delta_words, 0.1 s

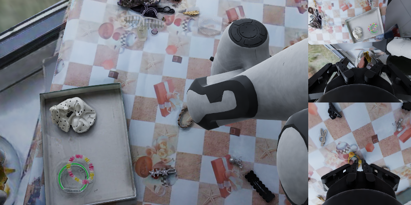R 171 928 356, 1 100 0, -55 1 -84, 11. L -334 624 300, -1 100 3, -18 2 -98, 85. Camera 952, 0 94 35, 100 0 0

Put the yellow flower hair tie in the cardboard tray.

R left 1 up 3 tipaway 0 close 11
